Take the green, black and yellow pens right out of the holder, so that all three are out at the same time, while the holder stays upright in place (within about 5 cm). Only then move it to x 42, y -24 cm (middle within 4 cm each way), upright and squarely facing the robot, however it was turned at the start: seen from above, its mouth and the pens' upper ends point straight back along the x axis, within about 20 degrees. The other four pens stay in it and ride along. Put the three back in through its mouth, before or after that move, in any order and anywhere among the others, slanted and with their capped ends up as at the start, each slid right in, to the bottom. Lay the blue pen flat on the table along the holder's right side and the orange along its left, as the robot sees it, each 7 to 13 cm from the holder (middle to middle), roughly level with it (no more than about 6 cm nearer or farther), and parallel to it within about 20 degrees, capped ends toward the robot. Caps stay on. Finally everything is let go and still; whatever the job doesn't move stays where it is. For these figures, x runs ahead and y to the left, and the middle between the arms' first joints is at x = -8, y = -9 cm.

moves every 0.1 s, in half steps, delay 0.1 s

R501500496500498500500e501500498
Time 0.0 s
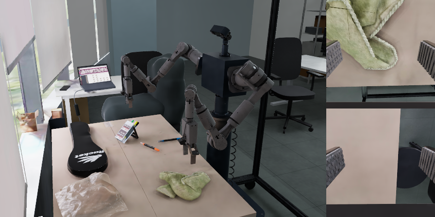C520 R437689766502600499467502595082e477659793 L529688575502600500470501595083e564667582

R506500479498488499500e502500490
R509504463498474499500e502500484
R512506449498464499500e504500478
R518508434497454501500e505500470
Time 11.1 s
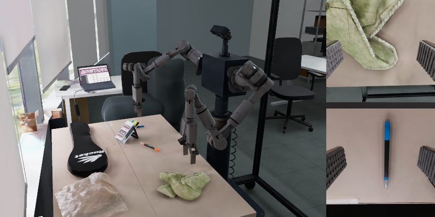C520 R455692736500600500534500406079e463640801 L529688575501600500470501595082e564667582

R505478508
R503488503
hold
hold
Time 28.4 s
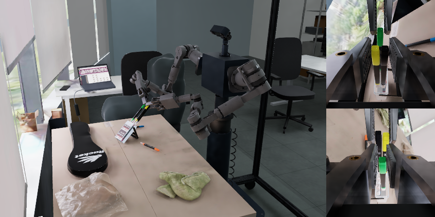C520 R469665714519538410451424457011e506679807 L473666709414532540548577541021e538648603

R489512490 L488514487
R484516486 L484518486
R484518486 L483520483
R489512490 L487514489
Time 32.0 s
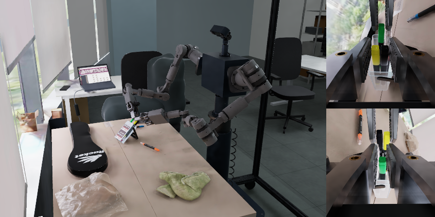C520 R453683700519538409451424458011e501676798 L457684693414532540548577542021e543649588

R500500500500500500512 L497502497
R500502500500500500511 L497504497
L497504497
L497504497
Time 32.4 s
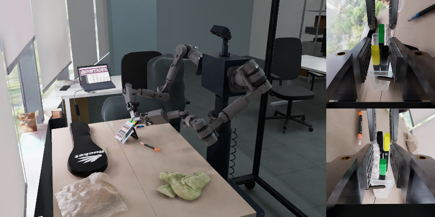C520 R453683699519538409451424458020e501676798 L456685692414532540548577542021e543649588

hold
L498502499500500500517
L500500500500500500517
L500500500500500500514
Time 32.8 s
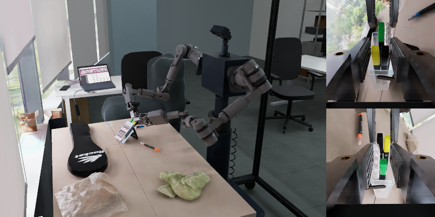C520 R453683699519538409451424458020e501676798 L456685692414532540548577542028e543649588

hold
hold
hold
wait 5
R501498503500500500528 L505500498
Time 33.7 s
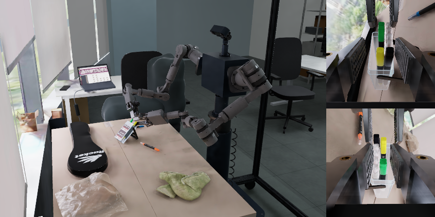C520 R453684699519538409451424458020e501677798 L456685692414532540548577542036e544649587

R503496503500500500528 L511502498
R503500492503510503529 L517498494
R502508484505522508513 L522492491
R505508487505518508507 L517492494
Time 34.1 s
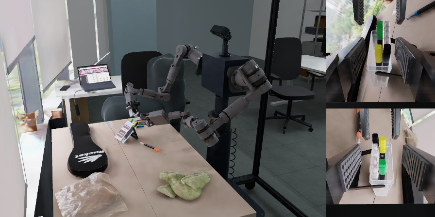C520 R452684699513540409450424459051e503678797 L458685691414532540548577542036e544650586

R500510487501508503500 L515494495
R494514483 L517494494
R492516480 L517492494
R490516479 L517492494
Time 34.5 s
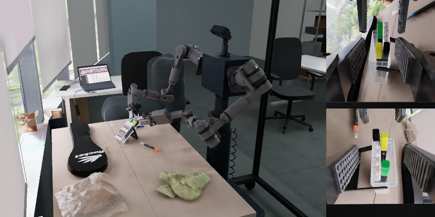C520 R452686696507541409450423461054e509680796 L462683690414532540548577542036e545650584

R493510485 L512496496
R495510485 L512496496
R492514482 L515494495
R492516482e488494498 L515494495
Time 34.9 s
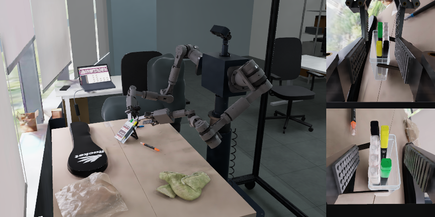C520 R450690692507541409449423461054e508679793 L465681689414532540548577542036e546650583

R492512482e487494500 L513494494
R493512485 L513494494
R496506492 L508498496
R499502497500500500472 L508498496
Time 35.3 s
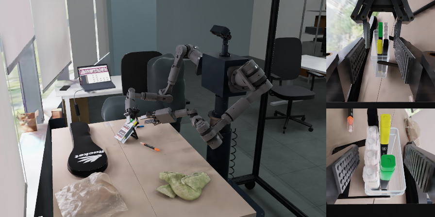C520 R449692689507541409449423461054e506679792 L467680688414532540548577542036e547650581

R500500500500500500472 L512494496
R500500500500500500480 L512494496
R500500500500500500489 L512496496
R500500500500500500489 L510496495e513510494
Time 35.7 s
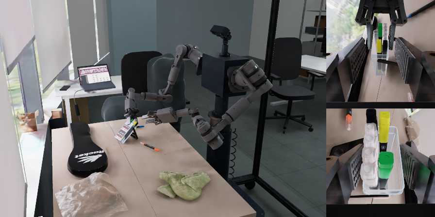C520 R448692688507541409450422461039e506679792 L470679687414532540548577542036e548651581

R500500500501500498489 L508496496e512512496
Re493498508 L505498498
Re495498509
R502498501
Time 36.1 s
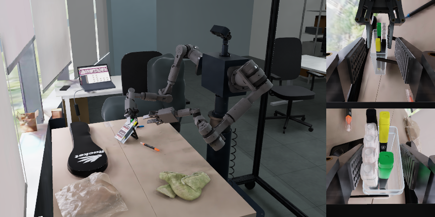C520 R448692688507541409450423461039e506678793 L471679686414532540548577541036e550652580

R500492500
R500492500
R500492500
R500492500
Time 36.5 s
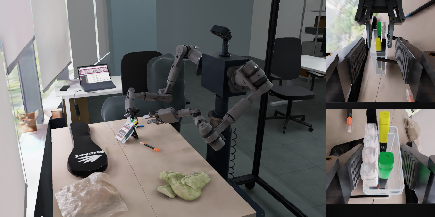C520 R449691688507542409448424461039e506678793 L471679686414532540548577541036e550652580

R498492499
R498492499
R500494500
R500494500
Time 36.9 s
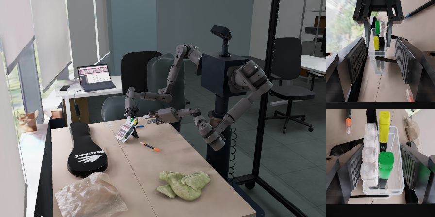C520 R449690688507542409448424461039e505678793 L471679686414532540548577541036e550652580

R499494497 Le508510501
R499494497 Le510510502
R500492500
R500494500
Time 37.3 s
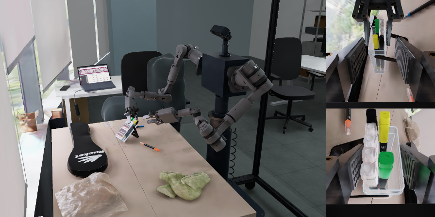C520 R449689688508542409448424461039e505678793 L471679686414532540548577541036e551653580

R500494500
R500494500
R498492499
R498494499
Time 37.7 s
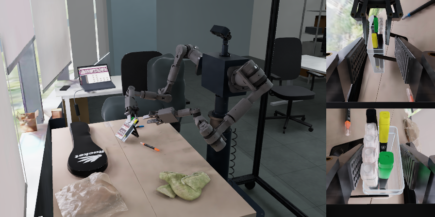C520 R449688688508542409448424461039e505678793 L471679686414532540548577541036e551653580

hold
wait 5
R507500509502506501490 L499504496501500492500
R515500518502512501490 L500508489501498485500
R517502523499514502490 L500506489502496484500
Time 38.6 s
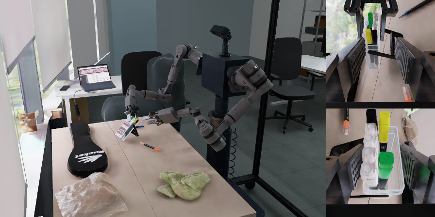C520 R449687690505542410448424462039e506679794 L472681685416536540551575542036e550653580

R517502523500514500490 L500508489500498483500
R512502515500508500490 L500502494501500492500
R510502514500510500490 L499500491501498492500e500500500
R514502520500514500490e540512530 L502508490501496485500e497498503
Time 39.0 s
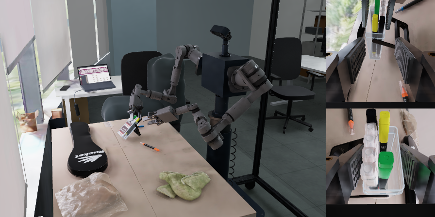C520 R452687694495542410445423467039e517682798 L472682683419545538558569543036e548649579

R520504522500514500490e546512536 L500506489502496484500
R519504524500514500490 L500506489500496483500
R510502514500508500490 L498500493499498491500
R510506512500508500490 L498502493500498489505
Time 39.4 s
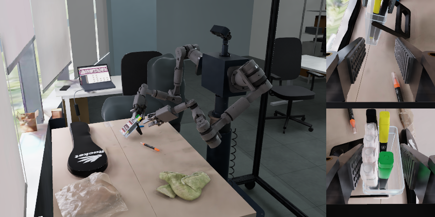C520 R456688698487542410442424472039e525684803 L472684681424553536564562545036e546647579

R513510517500512500490e540504530 L500510487501494481505e493494502
R518516521500514500490e548504539 L499506485501494481500e492492504
R512512515500508500490 L501504492502496488500
R506516507 L500508487500494483500
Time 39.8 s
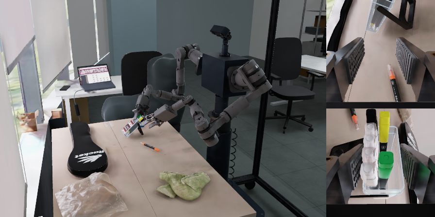C520 R458690702480542412440423477039e532685807 L472686679429562534570554547039e544645579

R502522501 L501514479500490472500
R502516501e498498523 L496502488500494483500
R500504500e488496526 L498504489498494482500
L503514480498490471500
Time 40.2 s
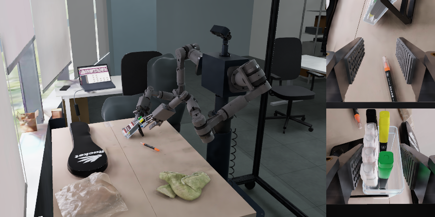C520 R458692701479541411441423478039e533685809 L474689675440574530576541551039e540641580

L496502488500494483500e490492509
R502502501500500500521 L496504488500492483500e491494514
R502502501500500500521 L505516481497488473500
R500502500500500500518e492496516 L498506487497492484500
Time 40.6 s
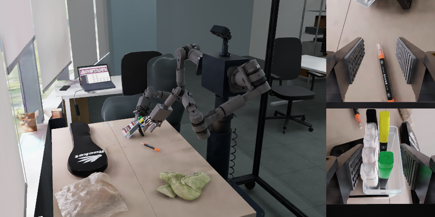C520 R458692701480541411441423478053e532685811 L474692671452584525578528556039e537637582

R500496513498498499506e487494529 L496500494498496493500
R502494524498494499500 L500504494499496491500
R500494528496494499500 L500504494499496491500
R500492528494494498500 L500504494499496491500
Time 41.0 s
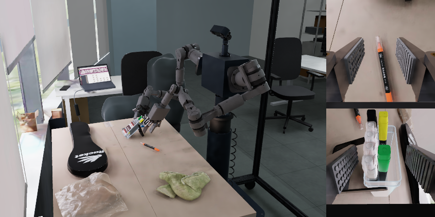C520 R458691704482540410441423478057e531684815 L474692670456587523578524558039e535635583

R500494528496494499500 L500504494499496491500
R499494527496494499500 L498502493499496491500
R499494525496496499500 L499502496499496491500
R498488523496496499500 L498504493497496490500
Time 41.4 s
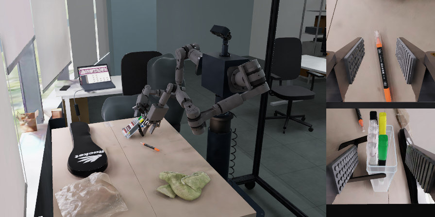C520 R458689710487537408441423478057e529682820 L474693668462590521577519560039e533633585

R497484520 L500504494497496490500
R494484517498498499500 L500502494498496493500
R496486516 L500504494498496493500
R496486516498498499500 L500504494498496493500
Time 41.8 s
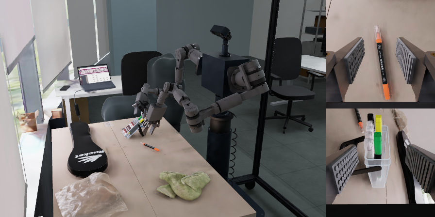C520 R458685714489535407441423478057e527681824 L474695667468593518577515563039e532631587

R495488513 L499502496498496493500
R496488511498498499500 L499502496498496495500
R497490509 L499502496499498496500
R497494508
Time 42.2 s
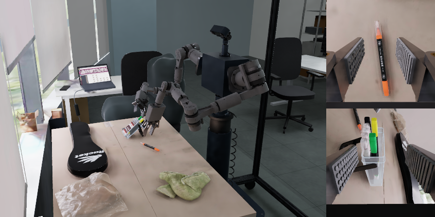C520 R457683716491534406440423478057e525680826 L474695666471594516576512564039e531630588

R499496504 L500502494498496493500
L501506492495494490500
L498504493497494490500
L500504494497496490500
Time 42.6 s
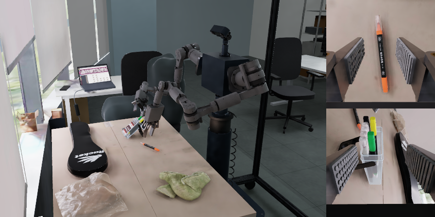C520 R457682717491534406440423478057e525680826 L475696664477596514574508567039e529629590

L500504494497496490500
L499504496498496493500
L499502496498496495500
L499502496498496495505
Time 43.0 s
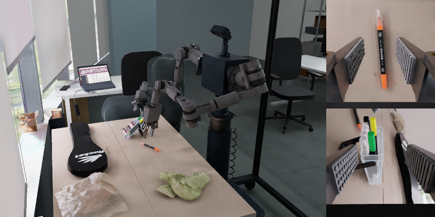C520 R457682717491534406440423478057e525680827 L475697663481598512573506568039e528628592

L499502497499498496505
L499502496499498496500
L501502496498496495500
L501502496498496495500
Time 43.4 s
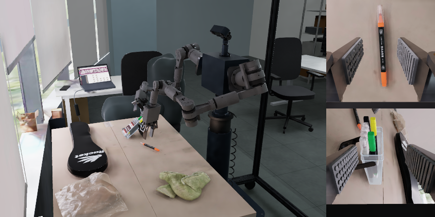C520 R457682717491534406440423478057e525680827 L475698662485598510571503570042e528627594

L499502497498498495500
L499502496498498495500
L499502497499498496500
Re502504490 L499502496499498496500
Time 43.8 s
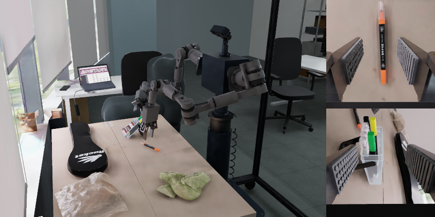C520 R457682717491534406440423478057e525680826 L475699661489599509570502571042e527626596

Re502504490 L501502496498496495500
L501502496498496495500
L499502497
hold
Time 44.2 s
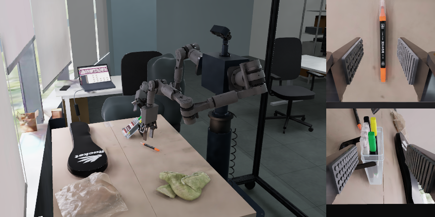C520 R457683717491534406440423478057e525680826 L475699660492599507568500573042e526625597

hold
hold
hold
L504510499498500499491
L506524500498500499491
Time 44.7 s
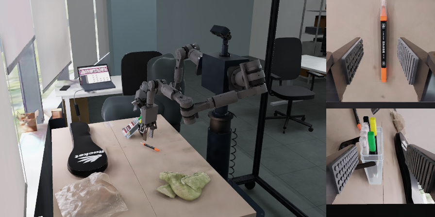C520 R457682717491534406440423478057e525680826 L475699661492599507569500573041e526626597

L508528501501502498492
L509528499
L509528499
L509526499
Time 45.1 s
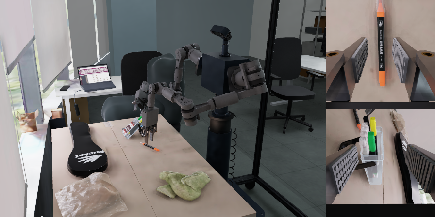C520 R457682717491534406440423478057e525680826 L477704661493599507569500572030e527628597

L504516499
L503514499
L500518500
L503520499
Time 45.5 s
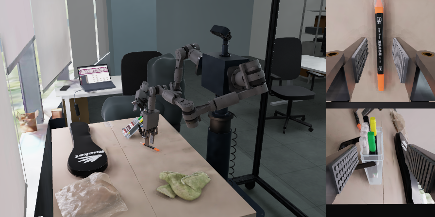C520 R457682717491534406440423478057e525680826 L477708661493599507569500572030e528630597

L503518499
L500512500
L500504500500500500477
L500500500500500500477
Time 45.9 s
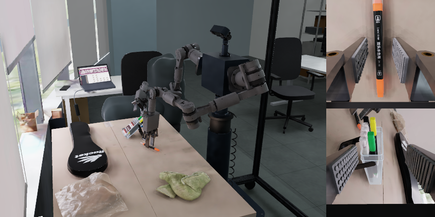C520 R457682717491534406440423478057e525680826 L478711661493599507569500572027e529632598

L500500500500500500484
hold
hold
hold
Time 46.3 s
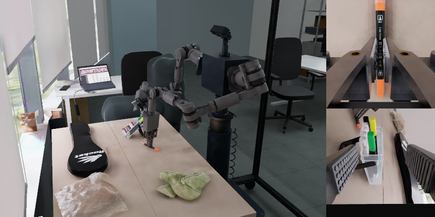C520 R457682717491534406440423478057e525680826 L477711661493599507569500572007e529632598

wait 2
L500488500
L500478500
L500472500
L498470499
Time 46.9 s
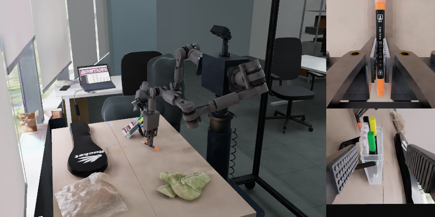C520 R457682717491534406440423478057e525680826 L478708661493600507569500572007e528630598

L498474499
L498486499
L499496502
hold
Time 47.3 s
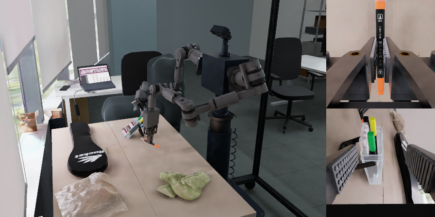C520 R457682717491534406440423478057e525680826 L478705661493599507569500572007e528629597

hold
hold
hold
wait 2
L499500502500498500500e499500502
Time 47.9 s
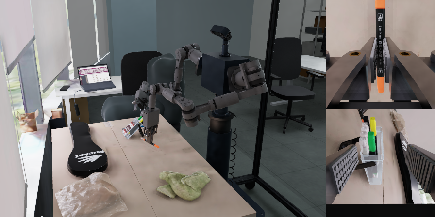C520 R457682717491534406440423478057e525680826 L478705661493599507569499572007e527628598

L495502507500488500500e496496511
L491506514499476497500e492492523
L486506520499466496500e489488536
L482506525499458497500e488486545
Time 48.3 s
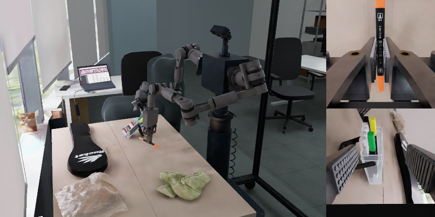C520 R457682717491534406440423478057e525680826 L476705662493600506559499581007e527627600

L479506528497450497500e488482551
L476504530497446497500e487480559
L474500531498444499500e489478558
L474500531497444501500e492478557
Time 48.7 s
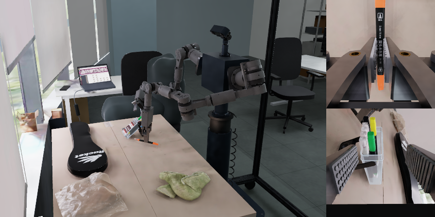C520 R457682717491534406440423478057e525680826 L472706668494600502524499597007e524624611

L473498526497444503500e494480557
L474496525499448504500e497482554
L477494523499454504500e498484546
L480492518499462504500e500484540
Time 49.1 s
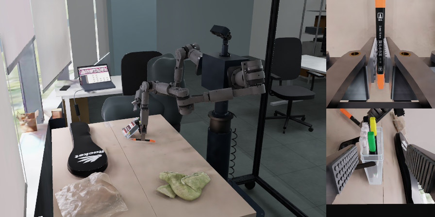C520 R457682717491534406440423478057e525680826 L466706673492600498483500598008e523620621

L484494513499472504500e500488528
L491496507499484504500e501494515
L497498503499494502500e501500504
hold
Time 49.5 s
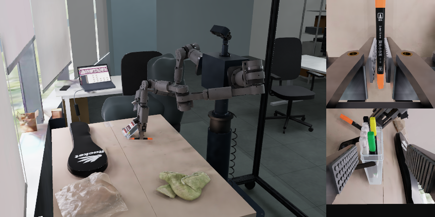C520 R457682717491534406440423478057e525680826 L463705675490599496465500594009e523618627

hold
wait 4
L500512500
L500524500
L502530501
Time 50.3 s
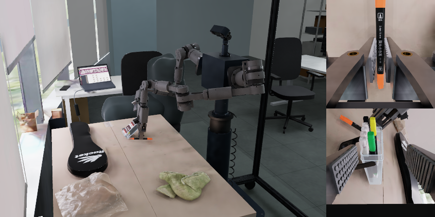C520 R457682717491534406440423478057e525680826 L463706676490599496465500594009e523619628

L502530501
L502518501
L503506499500500500513e497490497
L500502500500500500513e496488494
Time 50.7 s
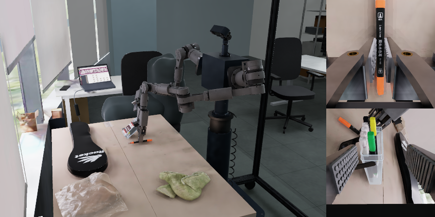C520 R457682717491534406440423478057e525680826 L464711676490599497465500594011e524621629

L497500497500500500511
hold
hold
hold
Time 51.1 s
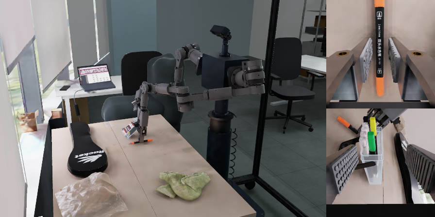C520 R457682717491534406440423478057e525680826 L463711676490599497465500594020e524620629

hold
L500488500500500500512
L500476500500500500512
L498470499500500500509
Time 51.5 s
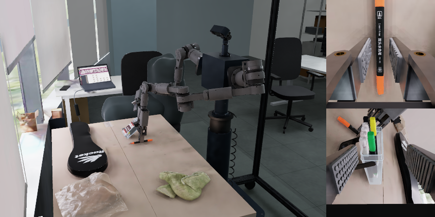C520 R457682717491534406440423478057e525680826 L464710676490599496465500594026e523619629

L500470500
L500476500
L498476499500500500506e492470493
L498472499500500500506e492466493
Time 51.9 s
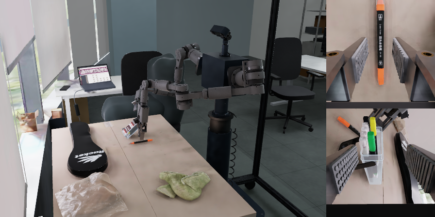C520 R457682717491534406440423478057e525680826 L464704676491600497465500594030e522615627

L495468496499500502505
L498470499
L498476499
L497488501
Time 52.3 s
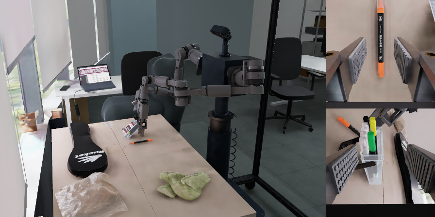C520 R457682717491534406440423478057e525680826 L464699676490599496465500594034e521610626

hold
hold
hold
R504490495
R507480492
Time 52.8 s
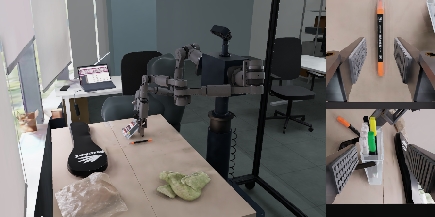C520 R457682717491534406440423478057e525680826 L464698676490599497465500594034e521610626

R508474490
R508474490
R507484494
R507490488
